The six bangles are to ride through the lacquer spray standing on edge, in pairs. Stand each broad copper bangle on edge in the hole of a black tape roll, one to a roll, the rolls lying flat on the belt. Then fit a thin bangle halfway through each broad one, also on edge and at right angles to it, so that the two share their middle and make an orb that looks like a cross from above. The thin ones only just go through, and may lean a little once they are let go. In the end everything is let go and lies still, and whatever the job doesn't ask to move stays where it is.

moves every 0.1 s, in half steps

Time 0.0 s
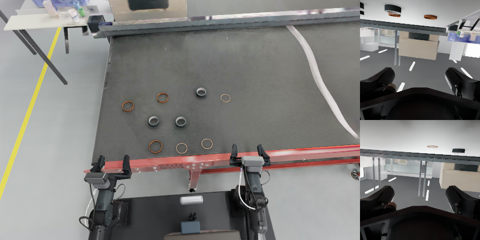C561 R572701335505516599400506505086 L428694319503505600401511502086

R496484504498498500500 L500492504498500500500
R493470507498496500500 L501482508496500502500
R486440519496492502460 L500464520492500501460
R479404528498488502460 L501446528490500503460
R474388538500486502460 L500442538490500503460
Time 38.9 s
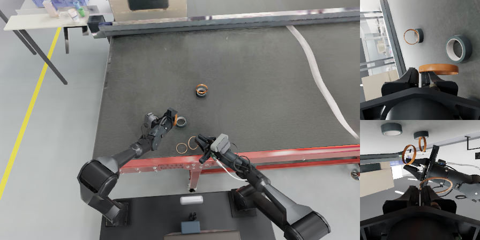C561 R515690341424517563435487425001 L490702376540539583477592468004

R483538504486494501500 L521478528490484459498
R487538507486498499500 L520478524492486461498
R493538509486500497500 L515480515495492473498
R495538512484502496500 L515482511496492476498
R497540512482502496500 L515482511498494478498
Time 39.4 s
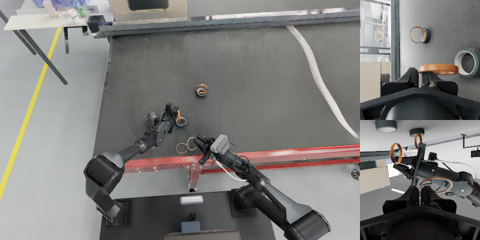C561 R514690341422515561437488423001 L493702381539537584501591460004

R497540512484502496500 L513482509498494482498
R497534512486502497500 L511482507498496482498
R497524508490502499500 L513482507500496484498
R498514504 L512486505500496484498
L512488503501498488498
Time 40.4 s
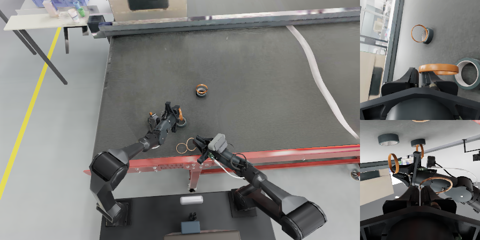C561 R514695342423521561436483425001 L494704384537536585515588456004

L507476495506504499498
L507478495
L504478496
L502482496
L502490498
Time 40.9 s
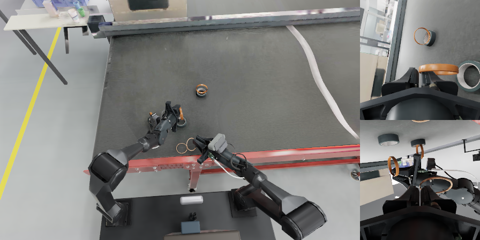C561 R514695342423521561436483425001 L495701384539534586516589457004

L500496498
hold
hold
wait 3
L498514498496496500498
L496526496492494499498
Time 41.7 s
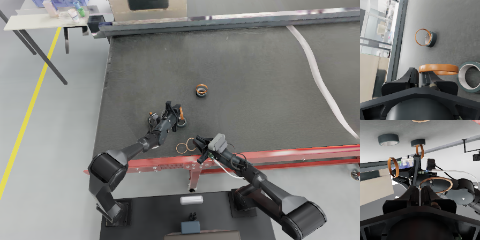C561 R514695342423521561436483425001 L496701384539534586516589458004

L494542495492494499498
L492558495490492499498
L494562497492494499498
L498560498492498501498
L498548500494498499498
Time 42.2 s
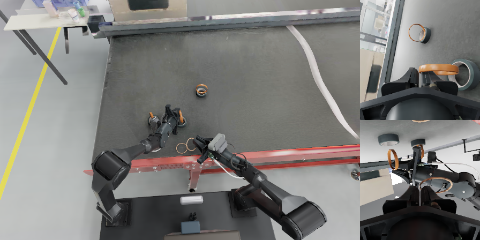C561 R514695342423521561436483425001 L495708383536536586519587455004

L498540500
L498534500
L498532500
L498528500
L498524500
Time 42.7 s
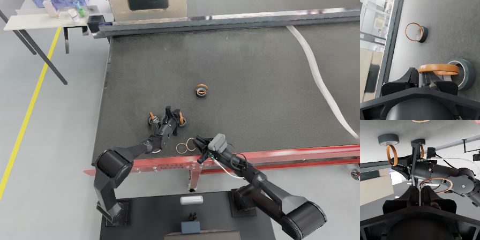C561 R514695342423521561436483425001 L495710383537536586520587456004

L498522500
L498522500
L498522500
L498520498
L498512500
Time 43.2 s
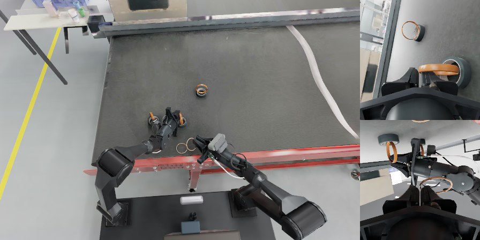C561 R514695342423521561436483425001 L495713383536537586519587454004

L498506500
L498504500
L498504500
L498504500
hold
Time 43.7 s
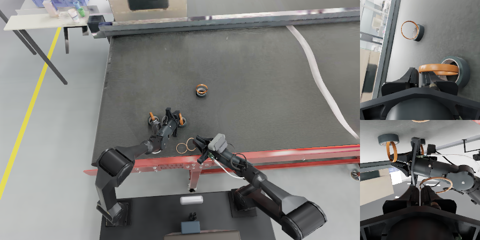C561 R514695342423521561436483425001 L494713383536537586519587454003

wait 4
L500502502500500502518
L500502502500500502518
L500502500500500502512
hold
hold
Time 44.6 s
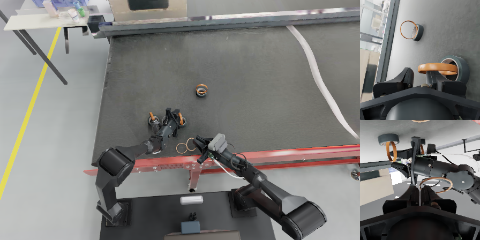C561 R514695342423521561436483425001 L494714383536537585518587454020

hold
hold
hold
hold
L494500499
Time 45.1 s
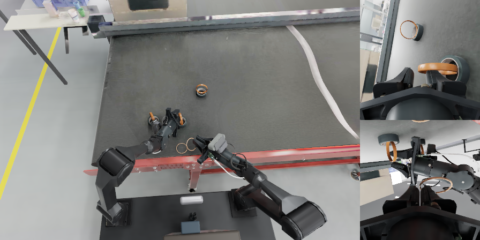C561 R514695342423521561436483425001 L494714383536537586517587455020

L488500497
L475502494
L465502491
L461480490499502506500
L461460490501506514500
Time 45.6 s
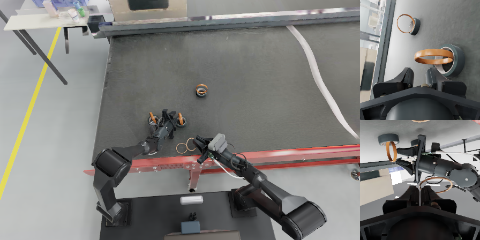C561 R514695342423521561436483425001 L490716381535540585516586453020

L467462487497512528500
L472476479492516537500
L476490474488522541500
L483494472488524539500
L489492469488528537500
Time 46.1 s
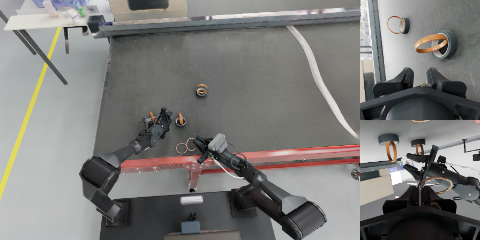C561 R514695342423521561436483425001 L484711376535553577487584448020

L491492465489530535500
L496492461487534531500
L500492458487536529500
L505492452490540525500
L509490449490542521500
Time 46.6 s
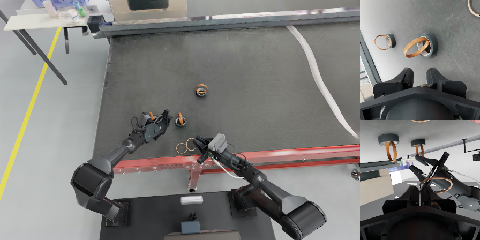C561 R514695342423521561436483425001 L483709369540565564457575450020

L513486445490544517500
L516484441490546515500
L518482437493548511500
L520482436493548509500
L522480434493550505500
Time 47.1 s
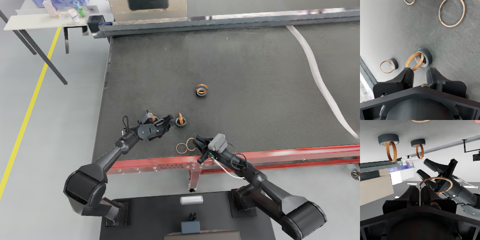C561 R514695342423521561436483425001 L485704359551571549435569468020

L525476432494550503500
L527474428496550502500
L527472426496550500500
L529470424496550496500
L530470423497552494500
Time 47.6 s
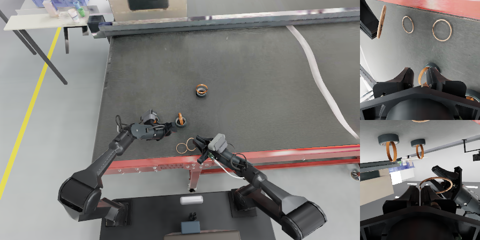C561 R514695342423521561436483425001 L487698348561571534426567494020

L532468423497552492500
L532466421499552490500
L534466423499550488500
L533468425497546488500
L528476440493534487500
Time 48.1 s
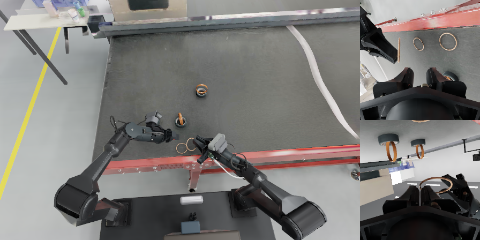C561 R514695342423521561436483425001 L490692338570568521429566522020

L528480444491528487500
L529484447489528487500
L529484449487526487500
L531488451487524487500
L531488453487522487500
